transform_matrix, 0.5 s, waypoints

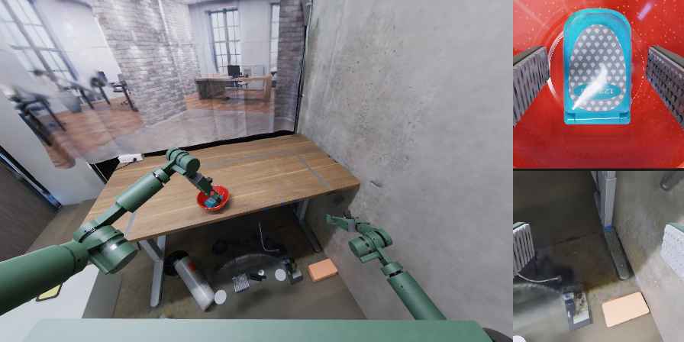R 673 -425 -69, 75 -1 -66, -2 -100 -1, 85. L 708 222 37, 28 -21 -94, -59 -81 0, 69. Base. Camera 110 1 676, 79 0 -61, 0 -100 0
right matrix: 0.663 -0.016 0.748 0.673 -0.017 -1.000 -0.007 -0.425 0.748 -0.008 -0.663 -0.069; gripper: 0.085
left matrix: 0.756 -0.591 0.283 0.708 -0.554 -0.807 -0.205 0.222 0.350 -0.002 -0.937 0.037; gripper: 0.069
base: 0.000 0.000 0.000

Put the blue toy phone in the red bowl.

left matrix: 0.755 -0.590 0.285 0.708 -0.553 -0.807 -0.206 0.222 0.352 -0.002 -0.936 0.066; gripper: 0.071
